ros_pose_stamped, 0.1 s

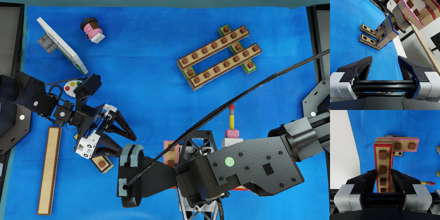R -167 -47 230, -3 -4 -100, 100 -2 -3, 31. L -83 97 92, -41 -90 -17, -70 19 68, 58. Camera -163 15 770, 23 -1 -97, 0 -100 1
right_pose: {position: {x: -0.1670, y: -0.0472, z: 0.2300}, orientation: {x: 0.715, y: 0.698, z: -0.024, w: 0.002}}
right_gripper: {position: 0.0309}
left_pose: {position: {x: -0.0828, y: 0.0973, z: 0.0924}, orientation: {x: 0.623, y: -0.442, z: 0.120, w: 0.634}}
left_gripper: {position: 0.0579}

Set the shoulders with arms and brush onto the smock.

right_pose: {position: {x: -0.1512, y: -0.0459, z: 0.2332}, orientation: {x: 0.728, y: 0.685, z: -0.011, w: -0.003}}
right_gripper: {position: 0.0000}
left_pose: {position: {x: -0.0828, y: 0.0973, z: 0.0925}, orientation: {x: 0.623, y: -0.442, z: 0.119, w: 0.634}}
left_gripper: {position: 0.0577}
